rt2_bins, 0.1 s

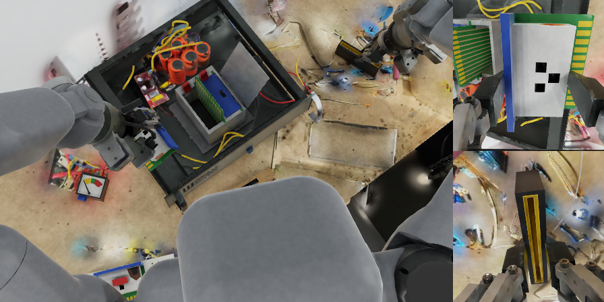R 547 -389 39, 23 24 -94, -71 71 0, 20. L 380 132 211, 14 -31 -94, -40 85 -34, 55. Camera 4 45 1293, 28 -5 -96, -19 -98 0

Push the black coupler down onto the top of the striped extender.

0 127 136 141 128 128 127 255 128 128 128 128 128 128 214
